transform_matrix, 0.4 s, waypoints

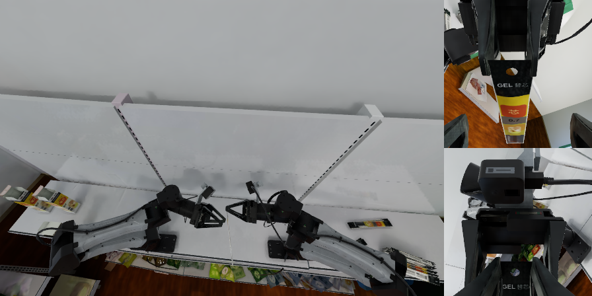R 77 -28 296, 8 99 -7, 42 -10 -90, 24. L 38 4 280, -29 -96 -1, -41 11 91, 77. Camera -121 -12 882, 62 3 -78, 5 -100 0
right matrix: 0.906 0.415 0.077 0.077 -0.040 -0.096 0.995 -0.028 0.420 -0.905 -0.070 0.296; gripper: 0.024
left matrix: 0.867 -0.406 -0.289 0.038 -0.268 0.109 -0.957 0.004 0.420 0.907 -0.014 0.280; gripper: 0.077

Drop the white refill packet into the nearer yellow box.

right matrix: 0.907 0.415 0.077 0.077 -0.040 -0.097 0.995 -0.028 0.420 -0.905 -0.071 0.296; gripper: 0.020
left matrix: 0.881 -0.407 -0.241 0.038 -0.229 0.078 -0.970 -0.022 0.414 0.910 -0.024 0.276; gripper: 0.078
